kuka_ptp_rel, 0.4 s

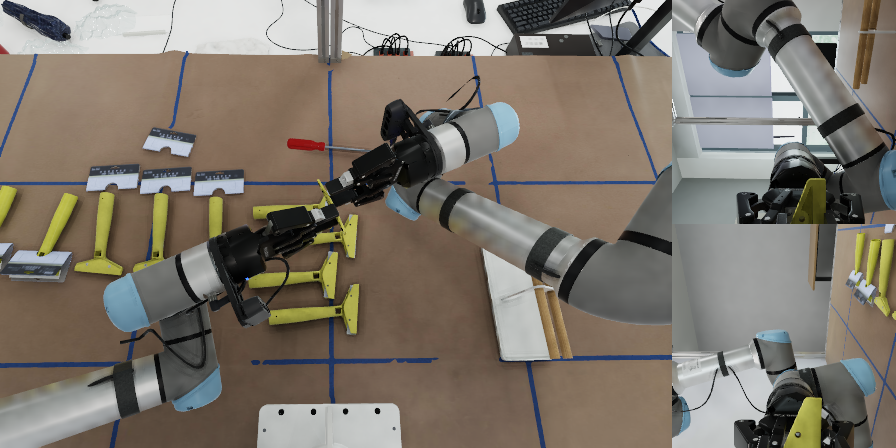R joints 42 -27 27 69 138 132, 438 -4 268, -41 91 -1, -1 -1 -100, 48. L joints -20 -121 -83 -200 -79 77, 400 2 269, 41 -91 0, 0 0 -100, 27. Camera 188 6 779, 36 -2 -93, -2 -100 2

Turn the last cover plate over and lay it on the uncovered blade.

R: PTP_REL {A1 -0.04, A2 -0.06, A3 0.08, A4 -0.08, A5 -0.14, A6 0.16}
R: GRIP(33.9)
L: GRIP(0.0)
